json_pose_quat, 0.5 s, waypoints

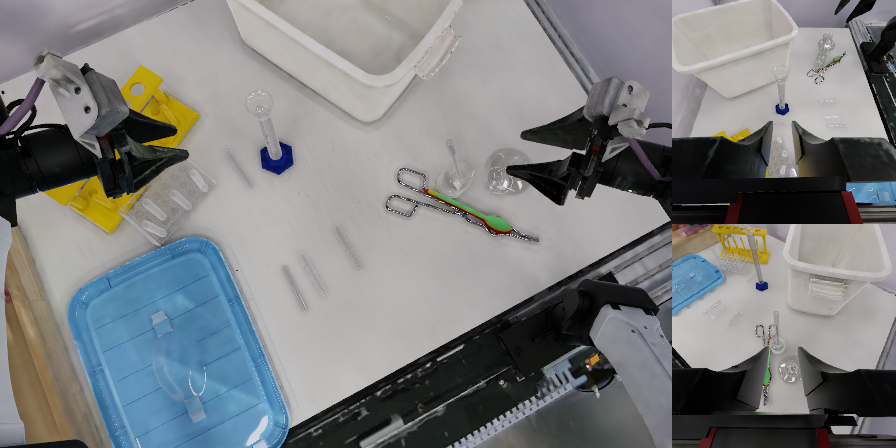R 237 -306 174, 76 57 -32, 61 -80 3, 46. L 435 77 213, 1 -94 -35, -100 -1 1, 33. Camera 156 9 757, 18 -10 -98, -47 -88 1
{"right": {"position": [0.237, -0.306, 0.174], "rotation": [0.175, -0.768, -0.268, -0.555], "gripper": 0.046}, "left": {"position": [0.435, 0.077, 0.213], "rotation": [0.405, 0.586, -0.574, 0.404], "gripper": 0.033}}

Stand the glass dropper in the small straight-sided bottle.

{"right": {"position": [0.209, -0.311, 0.188], "rotation": [0.201, -0.765, -0.278, -0.546]}, "left": {"rotation": [0.405, 0.585, -0.575, 0.404], "gripper": 0.034}}
